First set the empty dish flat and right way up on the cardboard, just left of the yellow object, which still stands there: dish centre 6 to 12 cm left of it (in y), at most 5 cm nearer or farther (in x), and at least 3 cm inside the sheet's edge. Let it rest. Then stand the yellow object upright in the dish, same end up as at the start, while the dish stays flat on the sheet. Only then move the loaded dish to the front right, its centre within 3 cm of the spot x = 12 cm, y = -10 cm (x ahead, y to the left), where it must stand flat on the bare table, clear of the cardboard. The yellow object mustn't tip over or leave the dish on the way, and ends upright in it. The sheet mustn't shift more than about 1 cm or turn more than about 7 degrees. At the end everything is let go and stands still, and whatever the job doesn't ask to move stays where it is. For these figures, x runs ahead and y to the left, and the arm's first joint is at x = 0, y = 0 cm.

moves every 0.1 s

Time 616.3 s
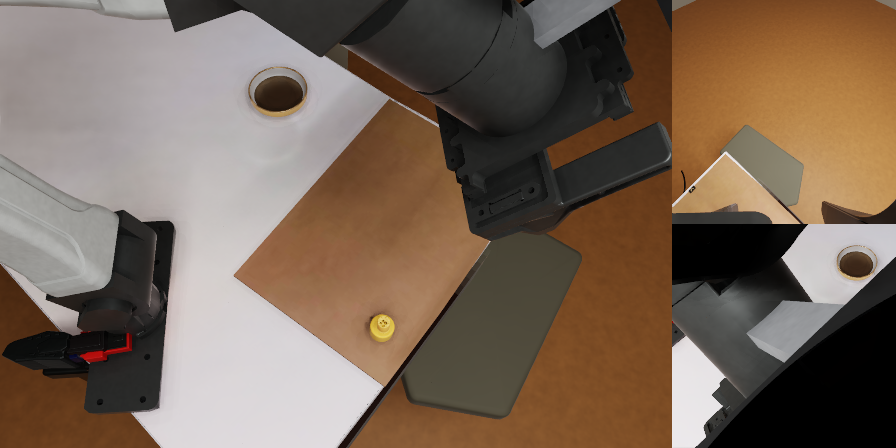C563 R533580299574567506507502400074

R495505507500497503460
R490510513500494505460
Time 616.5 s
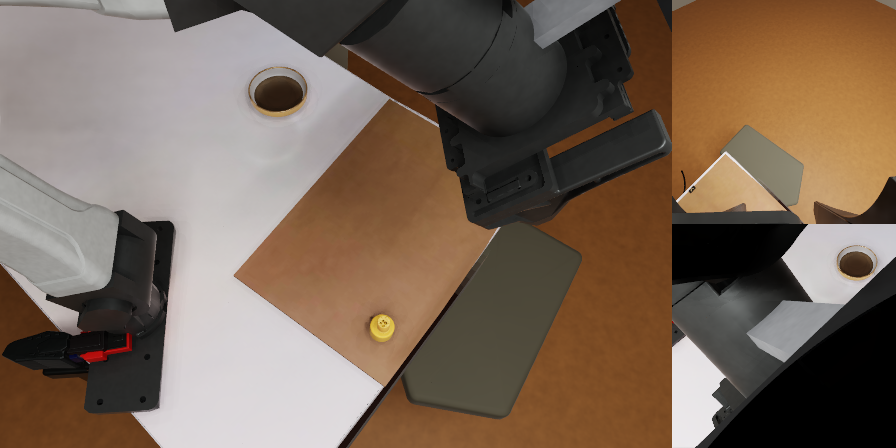C563 R533580300574567507508502400049

R478522529499486512470
R467534543498479518492
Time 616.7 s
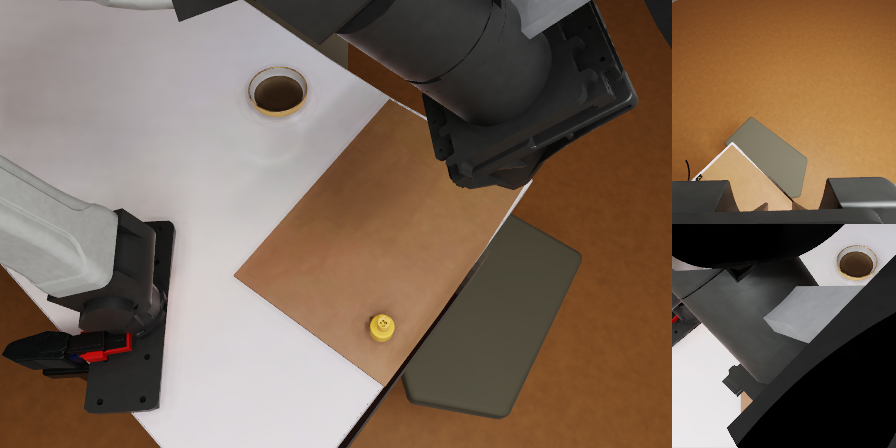C563 R530582304569571511514502401027

R458546556496472523509
R454555561495469526500
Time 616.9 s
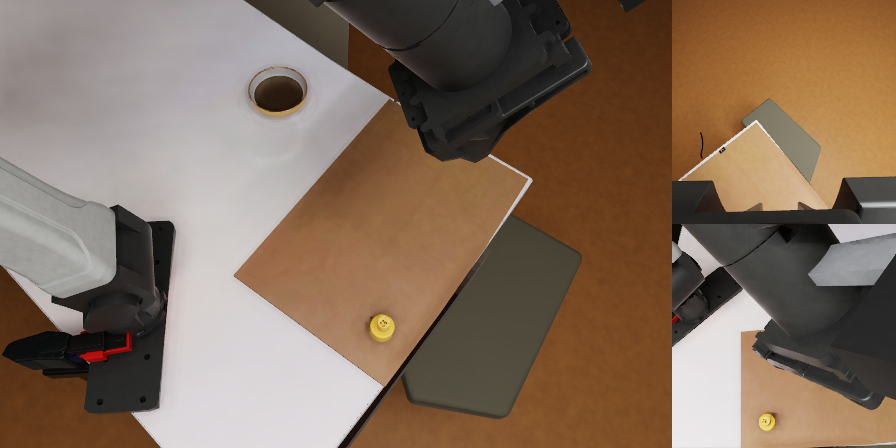C563 R524586314560577520528502404031

R449565563491468529500
R446569561488468531500
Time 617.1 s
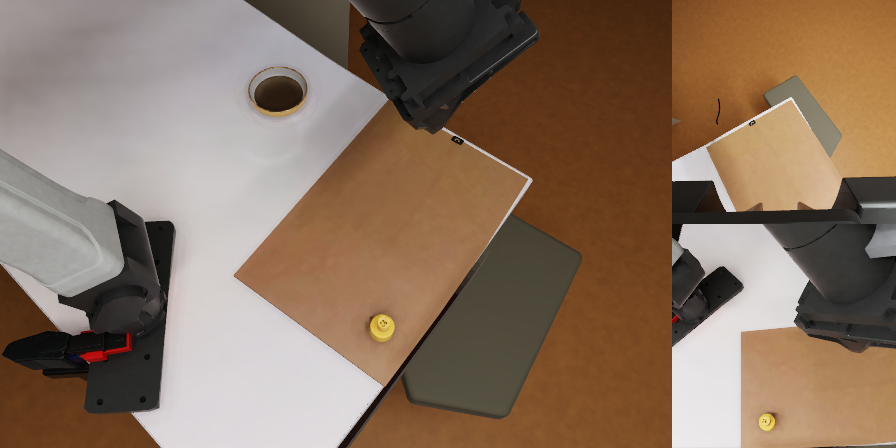C563 R517594326545585526545504411031

R443569559485468530500
R443566556483469529500
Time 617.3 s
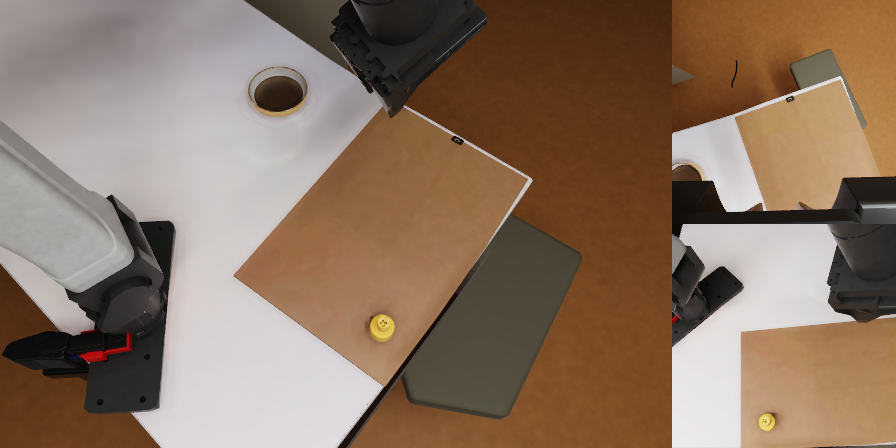C563 R509603336527593526560505420031

R445561552482471526500
R450554550482472522500
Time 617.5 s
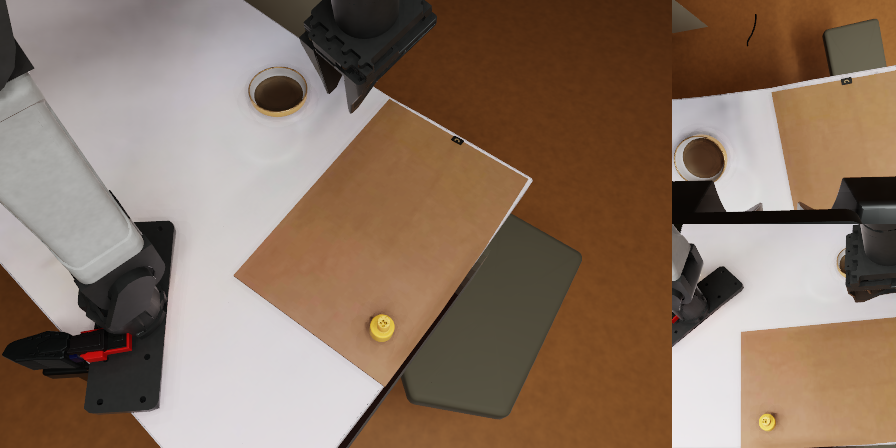C563 R500613345509598519572507430031

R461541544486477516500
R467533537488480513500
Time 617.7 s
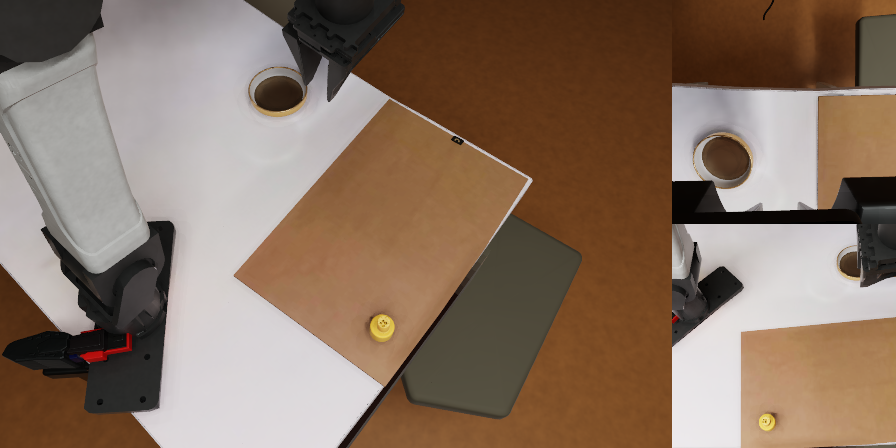C563 R494620354500599513579508440031

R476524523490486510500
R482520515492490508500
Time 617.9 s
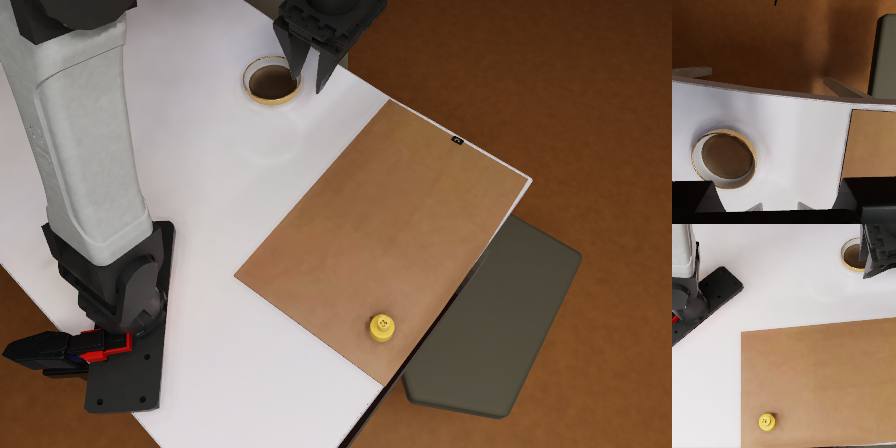C563 R491622358496599509583509444031

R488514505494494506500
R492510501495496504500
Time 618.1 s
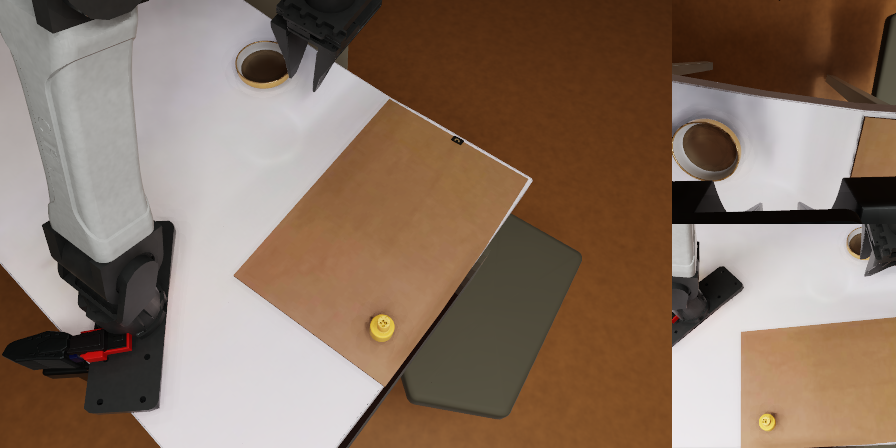C563 R490624360494600507584509447031

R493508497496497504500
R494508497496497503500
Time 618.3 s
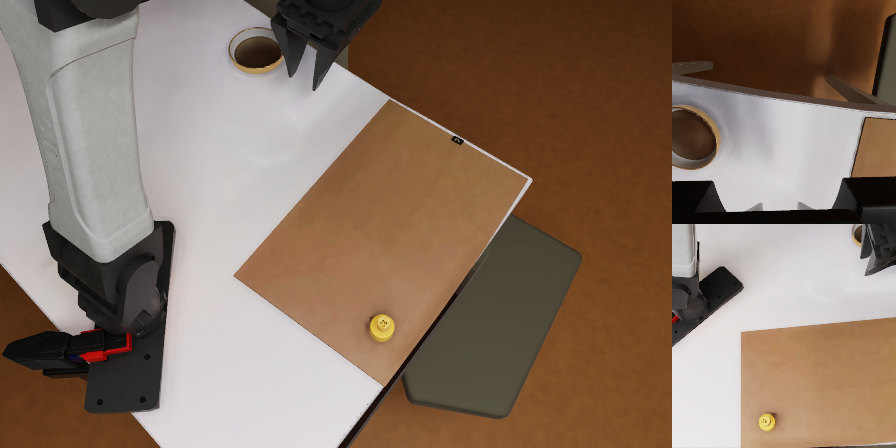C563 R490623360494600507584509447031

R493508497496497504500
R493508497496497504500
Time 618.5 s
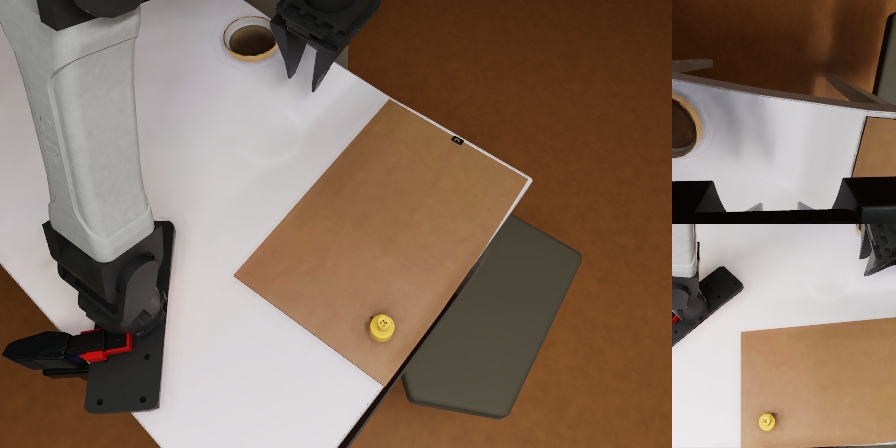C563 R490624360493600506584509447031

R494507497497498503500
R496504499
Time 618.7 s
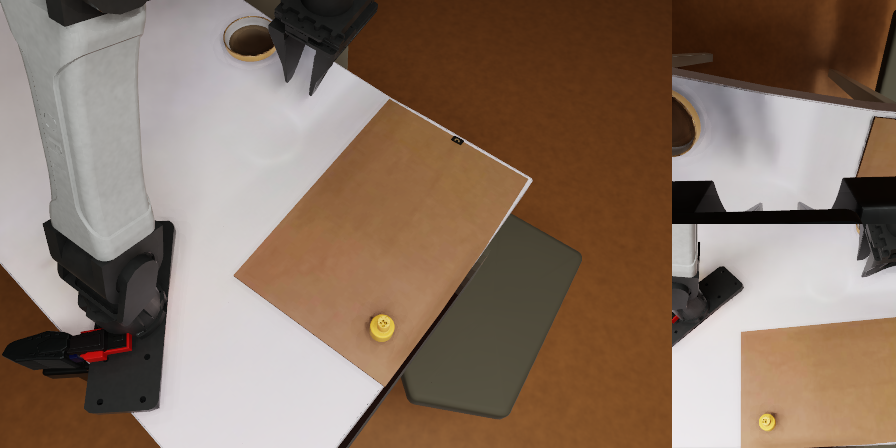C563 R489625360491600504585510448031

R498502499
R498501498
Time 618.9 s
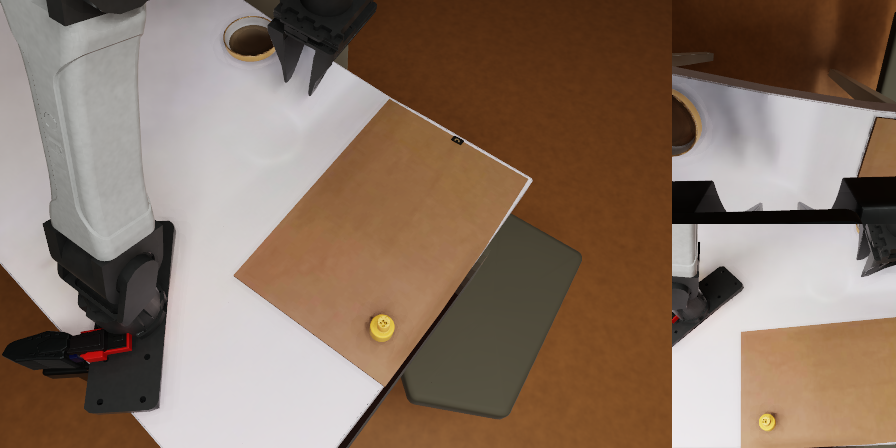C563 R489625360491599504585510448031

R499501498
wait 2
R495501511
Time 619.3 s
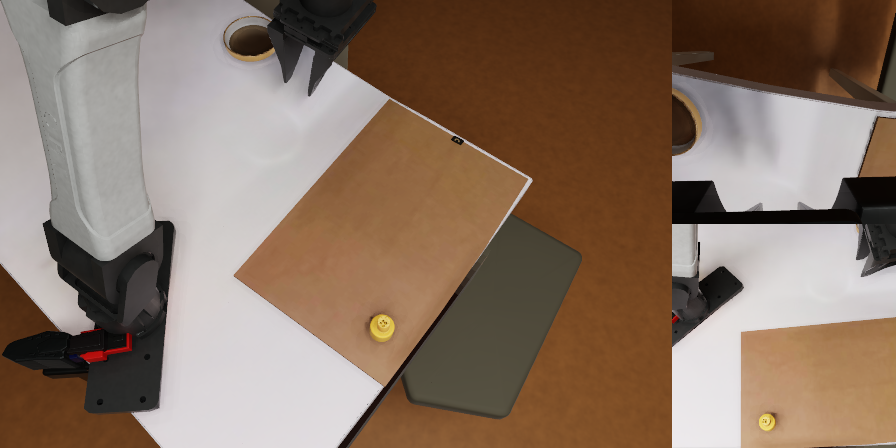C563 R488625360490599504585510449031

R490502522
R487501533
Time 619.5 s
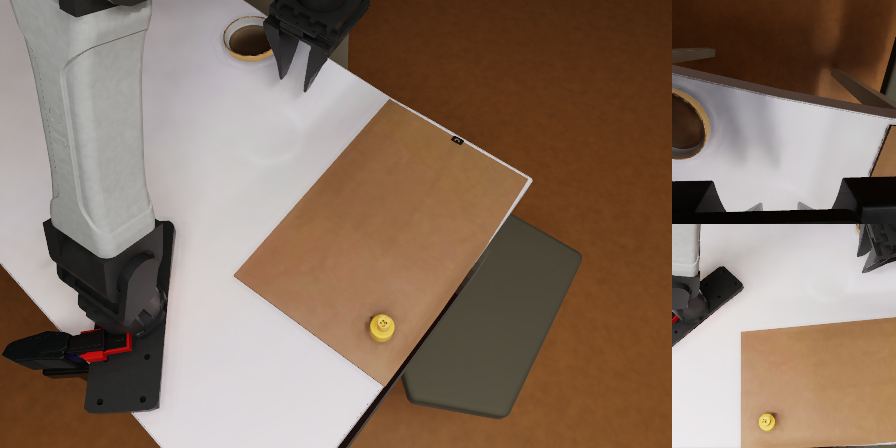C563 R487626362490599503586510450031

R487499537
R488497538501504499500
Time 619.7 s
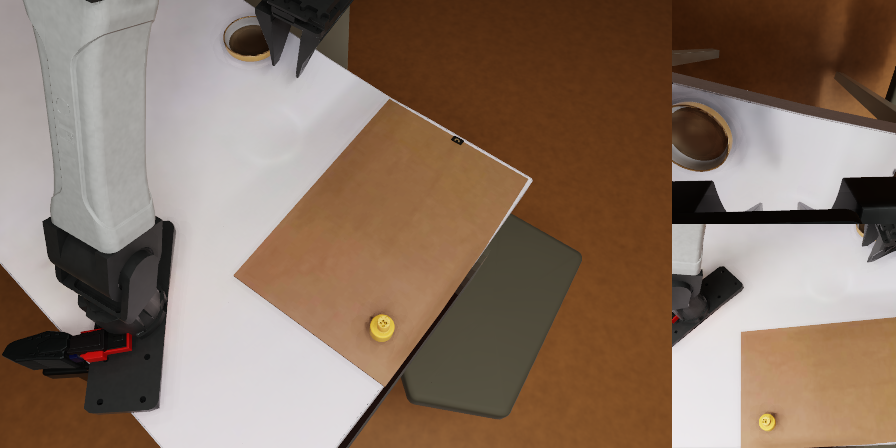C563 R485626367490599502587510452031

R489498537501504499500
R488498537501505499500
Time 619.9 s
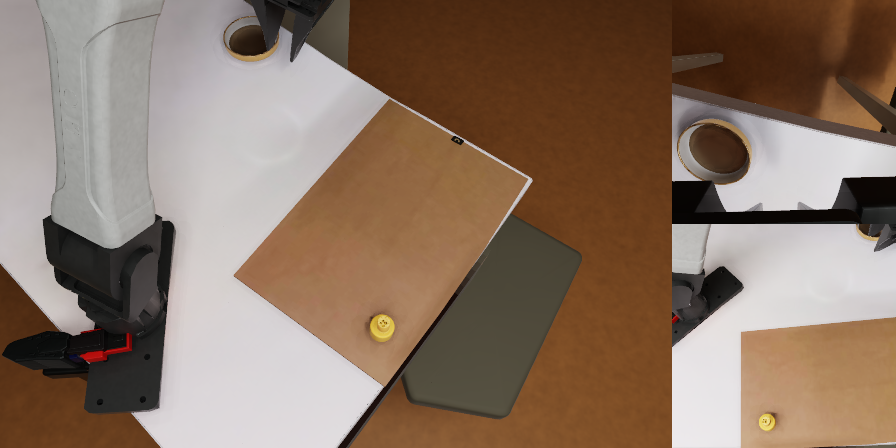C563 R482626374490599502587510452031

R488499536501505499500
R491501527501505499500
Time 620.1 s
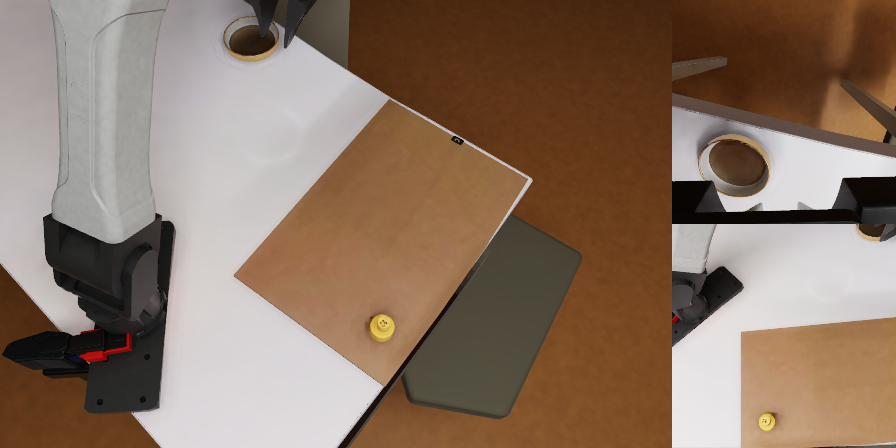C563 R480626379490599502587510452031

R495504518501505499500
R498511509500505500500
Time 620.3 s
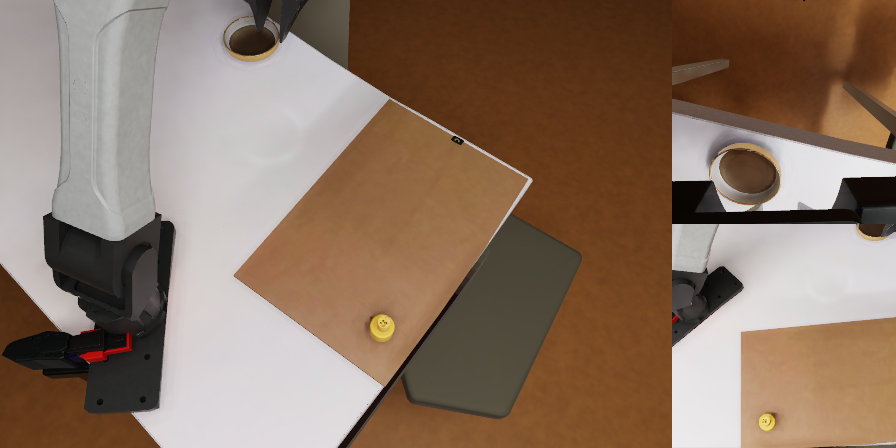C563 R479627382490599503587510452031

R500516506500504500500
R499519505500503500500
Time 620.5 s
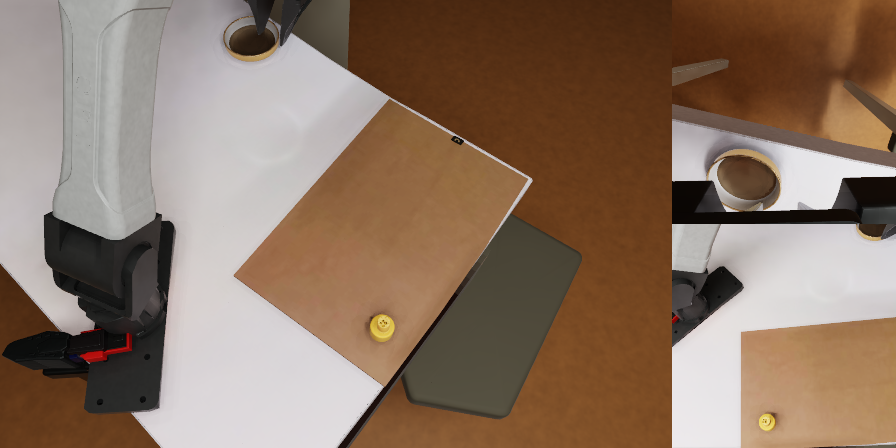C563 R479629383490599503587510451031

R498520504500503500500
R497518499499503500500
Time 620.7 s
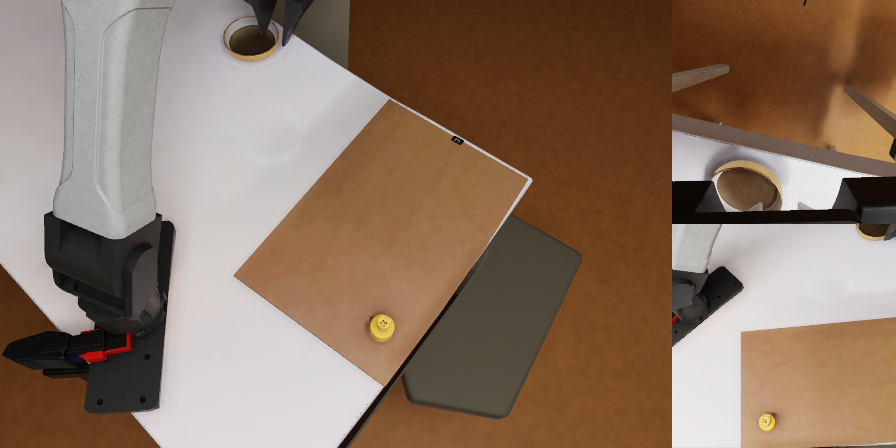C563 R479631385491599504587510451031

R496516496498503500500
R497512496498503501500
